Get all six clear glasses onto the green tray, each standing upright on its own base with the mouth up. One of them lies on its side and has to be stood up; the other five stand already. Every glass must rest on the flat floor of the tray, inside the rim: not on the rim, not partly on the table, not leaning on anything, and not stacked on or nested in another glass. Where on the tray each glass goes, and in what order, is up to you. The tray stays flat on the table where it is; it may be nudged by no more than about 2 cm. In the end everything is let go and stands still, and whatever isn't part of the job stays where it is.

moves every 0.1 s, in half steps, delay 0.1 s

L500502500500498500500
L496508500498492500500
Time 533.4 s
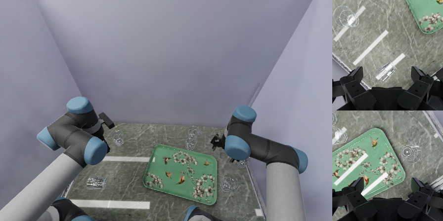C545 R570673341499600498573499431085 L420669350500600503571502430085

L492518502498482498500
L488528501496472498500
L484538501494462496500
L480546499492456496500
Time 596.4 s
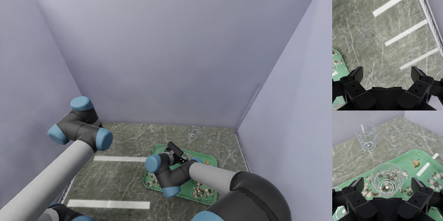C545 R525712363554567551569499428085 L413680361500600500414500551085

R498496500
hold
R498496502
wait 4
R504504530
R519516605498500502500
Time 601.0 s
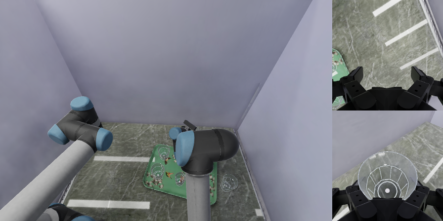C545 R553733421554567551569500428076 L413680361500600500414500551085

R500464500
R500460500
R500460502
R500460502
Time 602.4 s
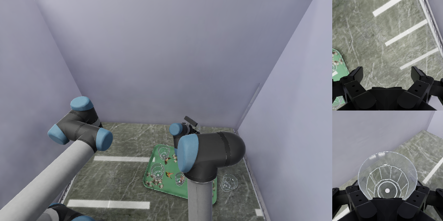C545 R554723421554567551569500428076 L413680361500600500414500551085

hold
R503500488
R512500453
R523500407
R535500360
R541502328
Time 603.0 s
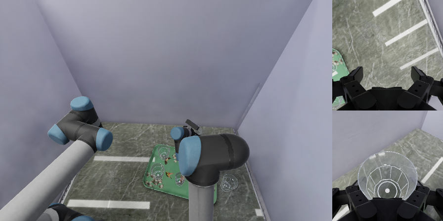C545 R556723410554567551569500428076 L413680361500600500414500551085

R542502310
R536500308
R531498322
R523498355
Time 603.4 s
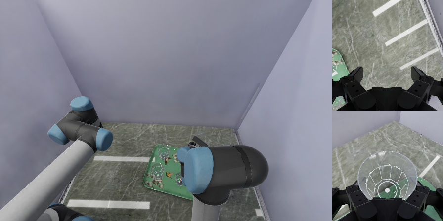C545 R563723377554567551569500428076 L413680361500600500414500551085

R515498405
R506500458
R501500490
hold
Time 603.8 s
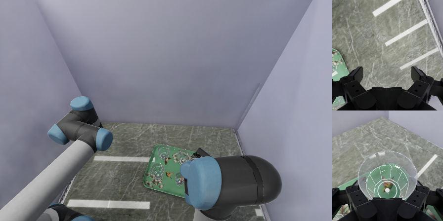C545 R566723361554567551569500428076 L413680361500600500414500551085

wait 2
R500514498
R500526498
R500534498
R500534498
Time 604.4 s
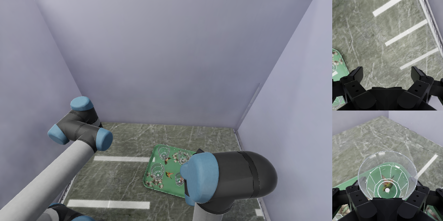C545 R566725361554567552569500428076 L413680361500600500414500551085

R500536498
R500526498
R500518498
R500512498
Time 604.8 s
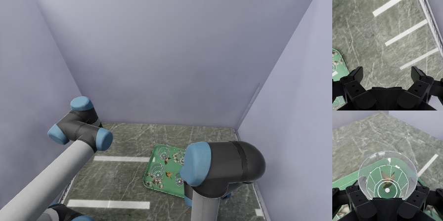C545 R566730361554567552569500428076 L413680361500600500414500551085

R500512498
R500508498
R500504498498500500514
R500502498498500500509
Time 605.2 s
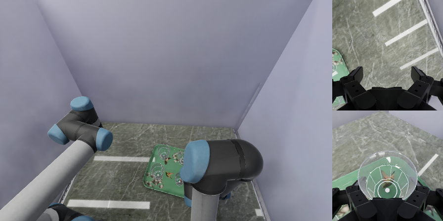C545 R566732361554567552569500428076 L413680361500600500414500551085

R500502498498500500509
R500500500
R494492494
R487484487
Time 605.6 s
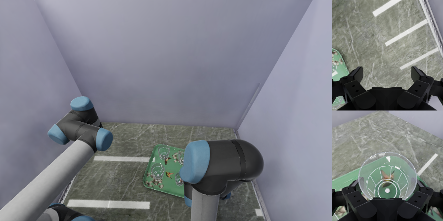C545 R565732360554567551569499428085 L413680361500600500414500551085

R483476483
R481476483
R483478485
R487474489
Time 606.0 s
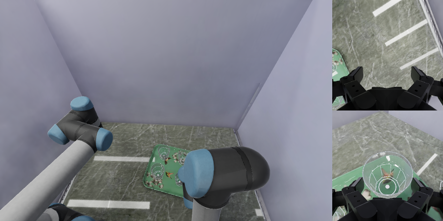C545 R563728358554567551569499428085 L413680361500600500414500551085

R494470492
R496466494
R496466496
R496464496
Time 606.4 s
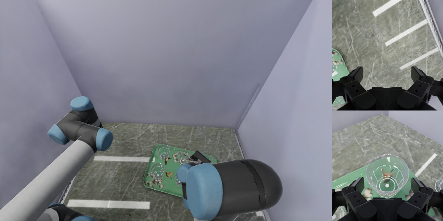C545 R561723356554568551569499428085 L413680361500600500414500551085

R496464498
R496464496
R496466498
R496464498
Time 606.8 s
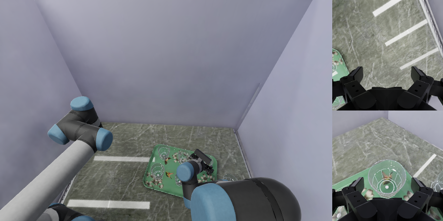C545 R561717356554568551569499428085 L413680361500600500414500551085

R496464498
R494464496
R494464496
R496464498
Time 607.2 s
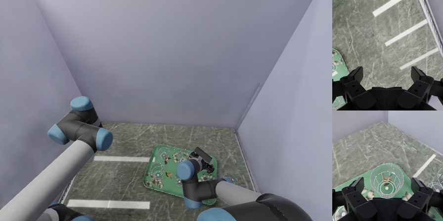C545 R560711355554568551569499428085 L413680361500600500414500551085

R496464498
R496464498
R496464498
R498474498
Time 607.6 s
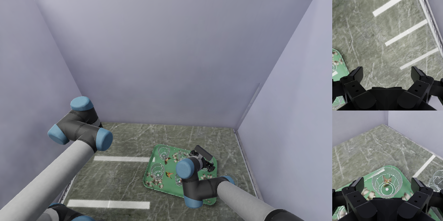C545 R559705354554568551569499428085 L413680361500600500414500551085

R498484498
R498492500
R498494500
R498496502
